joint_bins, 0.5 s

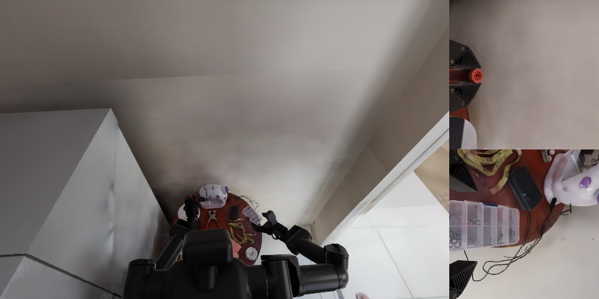R joints -18 -69 64 -95 -53 -7 3, 428 -269 32, 64 47 -61, 60 -80 0, 89. L joints -12 15 -31 -85 31 13 40, 582 168 64, 88 17 -44, 18 -98 0, 19. Camera -113 -70 1346, 66 -1 -75, -3 -100 -2

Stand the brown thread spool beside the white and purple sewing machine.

128 135 129 137 131 126 130 221 121 131 115 145 136 111 129 0
